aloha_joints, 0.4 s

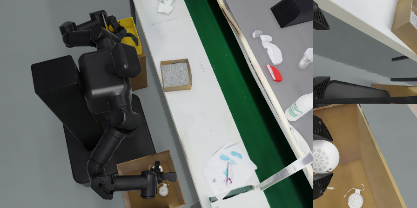R joints 58 -32 -37 -116 -72 63 4, 111 -400 -102, 21 34 -92, -28 -88 -39, 65. L joints 53 30 42 -100 -1 -28 -70, 165 409 -11, 38 -54 -75, -91 -36 -21, 93. Camera 14 -705 1721, 11 37 -92, 96 -28 0
[0.930, 0.529, 0.738, -1.741, -0.009, -0.485, -1.213, 0.86, 1.020, -0.557, -0.651, -2.028, -1.258, 1.093, 0.077, 0.60]

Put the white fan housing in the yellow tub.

[0.932, 0.515, 0.706, -1.822, 0.031, -0.487, -1.229, 0.86, 1.097, -0.544, -0.740, -2.116, -1.319, 1.101, 0.189, 0.37]
